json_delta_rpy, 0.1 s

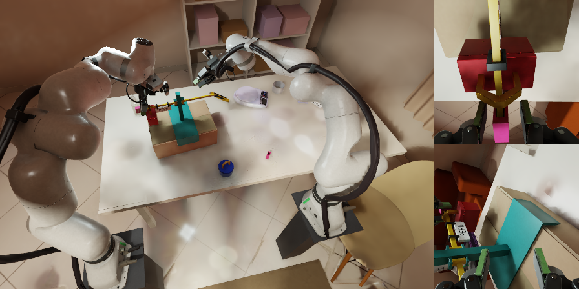R 693 -43 256, -13 85 -51, 42 -42 -80, 50. L 551 250 271, -2 25 -97, -100 -6 1, 38. Camera -306 84 1084, 57 -13 -81, -23 -97 0

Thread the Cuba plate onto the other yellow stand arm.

{"right": {"position": {"x": -0.6, "y": -12.7, "z": -3.3}, "rotation": {"roll": -0.4, "pitch": -1.3, "yaw": 0.7}, "grip": 0.59}}
